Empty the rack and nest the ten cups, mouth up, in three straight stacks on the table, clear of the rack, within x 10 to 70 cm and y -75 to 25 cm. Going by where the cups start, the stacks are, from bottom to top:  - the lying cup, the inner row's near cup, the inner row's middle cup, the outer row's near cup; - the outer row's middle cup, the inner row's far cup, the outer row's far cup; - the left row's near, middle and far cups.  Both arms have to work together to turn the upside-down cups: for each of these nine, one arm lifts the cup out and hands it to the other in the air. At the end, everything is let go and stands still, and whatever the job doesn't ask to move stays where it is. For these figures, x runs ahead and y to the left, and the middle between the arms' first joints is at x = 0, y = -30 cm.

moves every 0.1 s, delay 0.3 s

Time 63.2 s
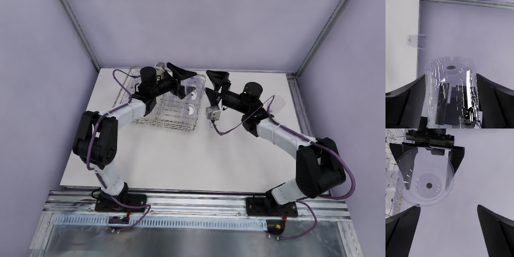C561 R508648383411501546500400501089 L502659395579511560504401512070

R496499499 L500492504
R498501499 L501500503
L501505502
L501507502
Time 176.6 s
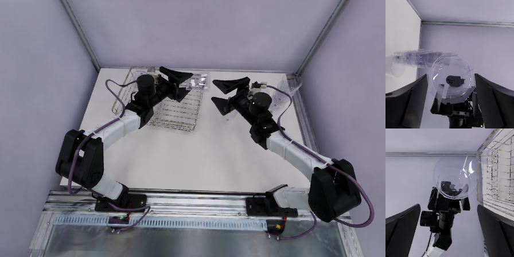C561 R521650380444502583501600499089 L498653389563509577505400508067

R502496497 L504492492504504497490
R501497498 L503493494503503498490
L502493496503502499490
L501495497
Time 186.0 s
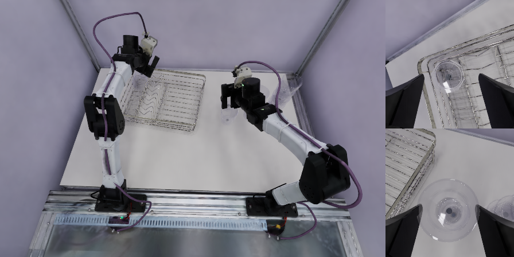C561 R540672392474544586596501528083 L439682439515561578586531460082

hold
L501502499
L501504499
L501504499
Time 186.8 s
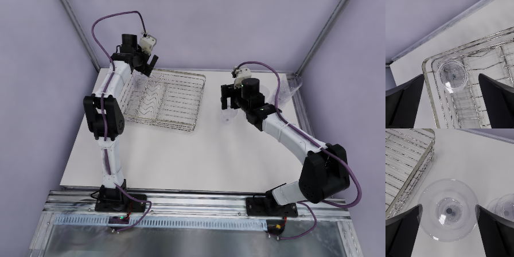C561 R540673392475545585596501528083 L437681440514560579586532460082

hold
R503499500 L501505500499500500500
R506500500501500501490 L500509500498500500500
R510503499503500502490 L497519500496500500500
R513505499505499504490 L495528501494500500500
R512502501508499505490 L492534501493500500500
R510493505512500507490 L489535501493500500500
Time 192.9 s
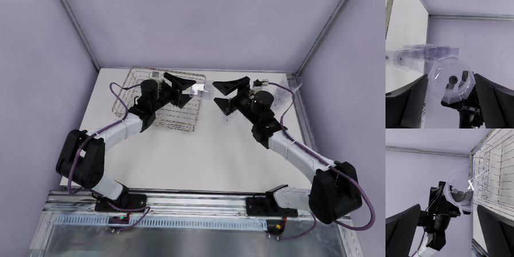C561 R523650380443504582510600502089 L500659385565514575510401510069

R494502495497498504500 L495469499508497494490
R494503495498498503500 L495470499509498495490
R496503496 L496472499508498495490
R498502498 L497479499506498497490
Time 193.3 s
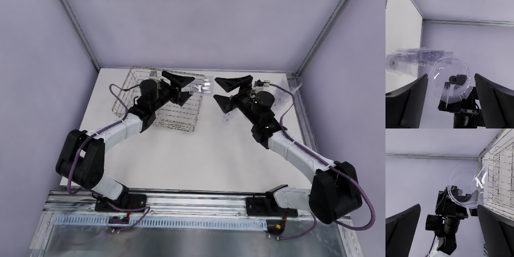C561 R523647380445500584502600501089 L500657386563511577505401510069

L499488500503499498490
L499497501
L500502502
L501503501
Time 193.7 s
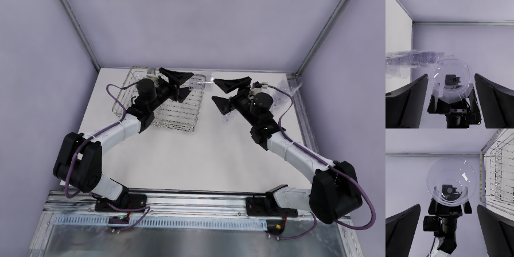C561 R522648379444500583499600500089 L499649386562502578500400503069

L501503501
L501503501
L501502501
L501502501
L501502501
L501502501
L501502501
L500502502
R500501501 L500502502
R496501508 L500502501
R491501516 L501501501
R486501527
R481496534
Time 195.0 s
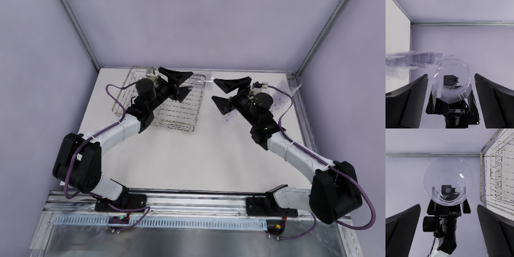C561 R522648379444500583499600500089 L499649386562502578500400502069

R482488531
R485487525503500501500 L502497499
R491489515 L502496498
R495490509 L502496498
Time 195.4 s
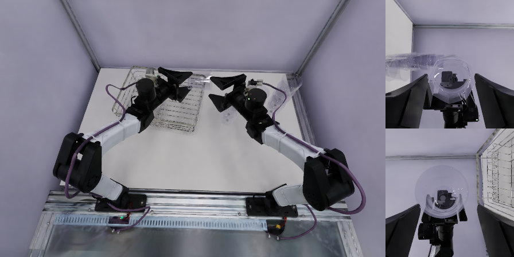C561 R519651386444503583500600497089 L498650387560503580501400504069

R497492506 L502497498
R497493505 L502498498
R497493505 L502498498
R497493505 L501498498
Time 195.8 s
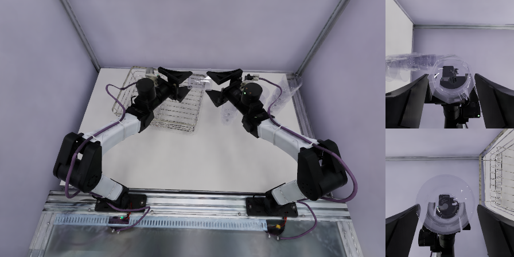C561 R516650390444502583500600498089 L498650387560503580501400504069

R498493504 L500498499
R499495502
R501498501
hold
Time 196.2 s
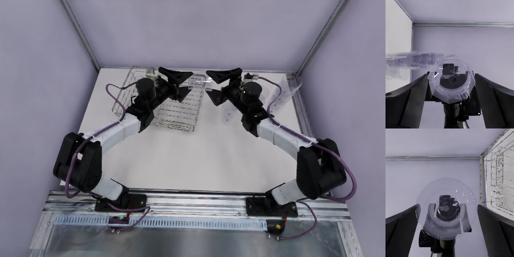C561 R516649391443501582499600499089 L498650386562503579500400504069

hold
hold
hold
R500501500500500499479
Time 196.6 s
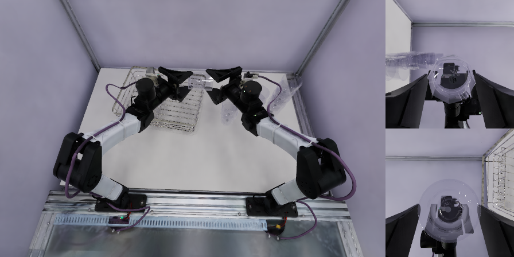C561 R515648391444500583499600499089 L498649386562502579500400503069

R500501500500500499479
R500500500500500500484
R500500500500500500486
R500500500500500500486 L499501500500499501514
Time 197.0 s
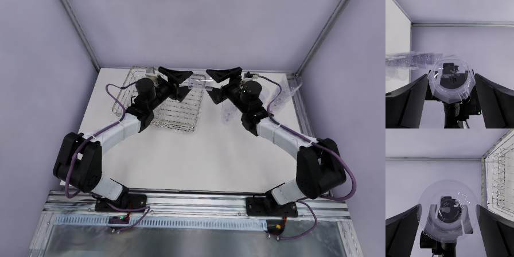C561 R516648392444500583499600499084 L498649386562502579500400503069

R500500500500500500486 L500502500500499501514
L500502500500500501513
L500503500
R500497500 L499503500
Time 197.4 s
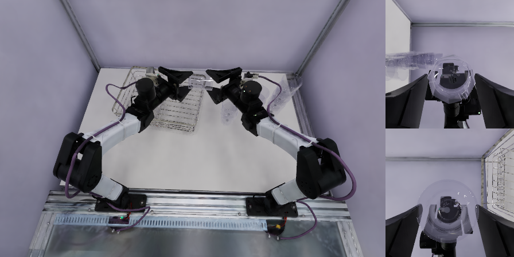C561 R516648392444501583500600499083 L498649386562502579500400503075

R500497500 L499503501
R500497500 L499503501
R501497500 L498503500
R502497500 L496503500
R509497500 L490503497
R515497500 L485503494
R523498500502499493490 L477503490500501506500
R532499501504499485490 L471504488501502511500
R539502501507498471490 L469504488504504523500
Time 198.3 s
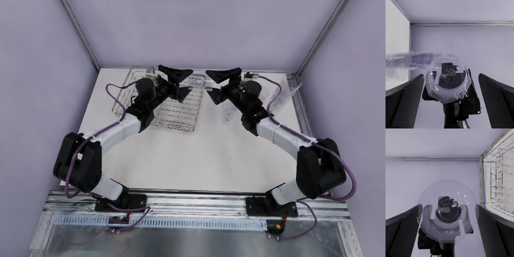C561 R516649391444501583500600499083 L498648386562501579500400502082

R539499499511496460490 L471508487505507534500
R535499497514493448490 L470511487507509547500
R534504494515492440490 L468508487509511556500
R533517492514492434490 L462511484509512564500
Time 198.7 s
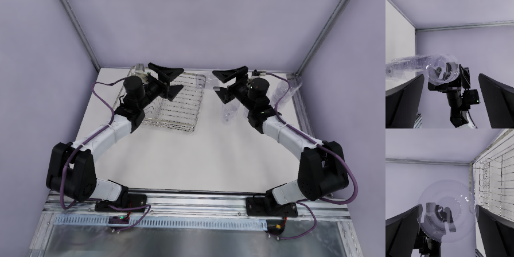C561 R525650394446508584515599500083 L488646385560503580510401497082

R534528491513493430490 L458517482508513569500
R533536491512494431490 L456523480506512570500
R531538491512495432490 L454529482505511570500
R525534491510496441490 L455534485503508564500
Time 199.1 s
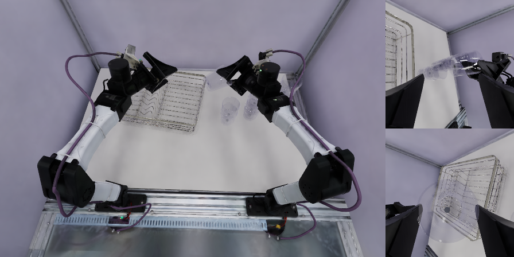C561 R532647395449523583561577516083 L477640385558519579554418480082

R522529493509497449490 L458534489501507558500
R520519496507499464490 L467531492499505545500
R518513498505500475490 L477524495498504533500
R514511498502501485490 L486518497497503521500
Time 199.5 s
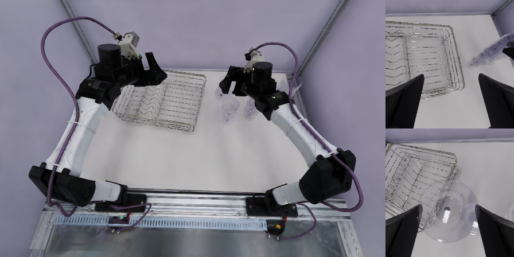C561 R537656393464541584592529526083 L464639381545538580588467466082

R510511497499500491490 L492514500497502512500
R507511495498500494490 L496511501497501507500
R505511495498500496490 L499509501497501503500
R505511495497500497490 L500509501497500502500
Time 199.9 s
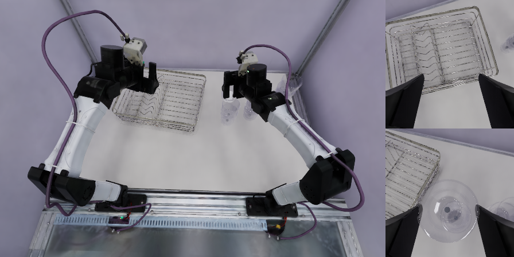C561 R540657393473542587596505527083 L457643380535549580593496462082

R504509495498500497490 L501509501496500501500
R502504496 L501508501497500501500
R502500497 L502506501
R501498498 L501502500
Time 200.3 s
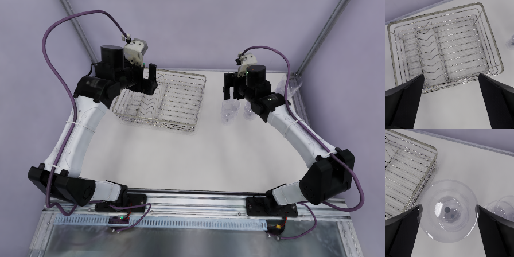C561 R541659393475544586596502527083 L456644380533550580592500462082

R500497498
R500496499
R500496499
R499498500
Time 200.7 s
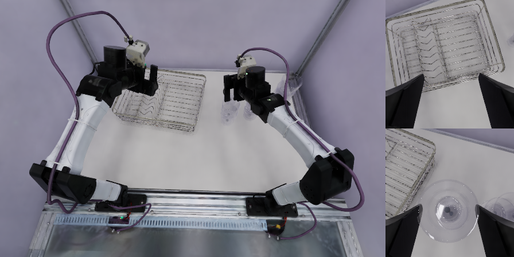C561 R541661392475546585596501527083 L456646380533553578592500462082

hold
hold
hold
hold
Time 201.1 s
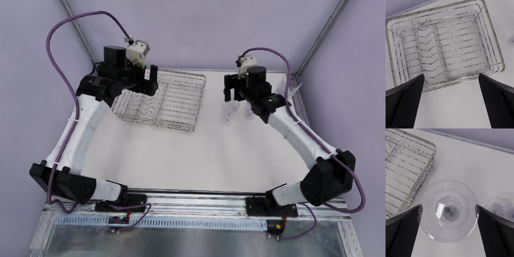C561 R541660392475545586596501527083 L456646380533553578592500462082

hold
R502501500
R504501499
R507504498501500502490
R509505498502499503490
R507506498504499504490
R506504502505499504490
R503500505506499504490
R501495506505499504490
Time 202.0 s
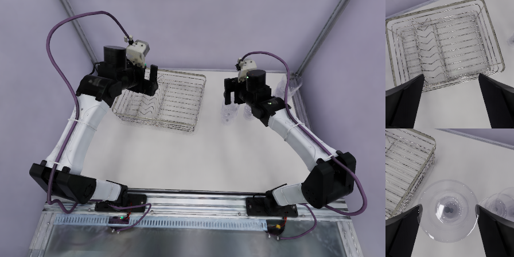C561 R542663390475546585596501528083 L456646380533553578592500462082

R501492507505499503490
R502490506504499503490
R503491505503499503490
R503493504502499502490
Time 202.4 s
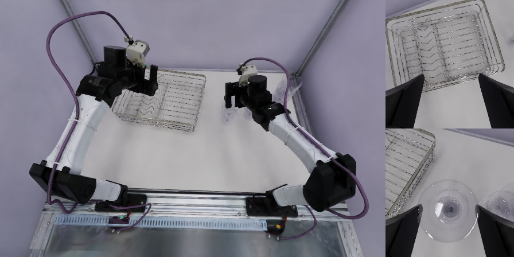C561 R543666389474545586596502528083 L456646380533553578592500462082

R503494504
R502495503
R500495502
R499496501
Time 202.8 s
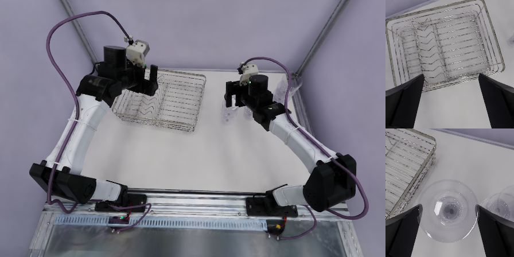C561 R543665390473543586596503529083 L456646380533553578592500462082

R500497501
R500498501
hold
hold
